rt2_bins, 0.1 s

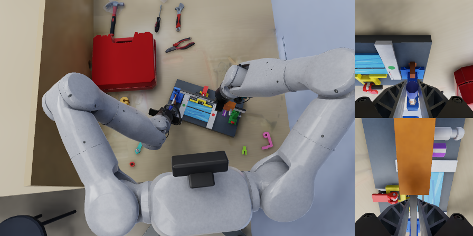R 369 -153 132, 9 19 -98, -90 43 0, 8. L 373 42 90, 60 -28 -75, 42 91 0, 14. Camera 22 50 1057, 30 -3 -95, -10 -99 0

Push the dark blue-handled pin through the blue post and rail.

0 128 128 126 128 128 128 255 128 128 128 128 128 128 255
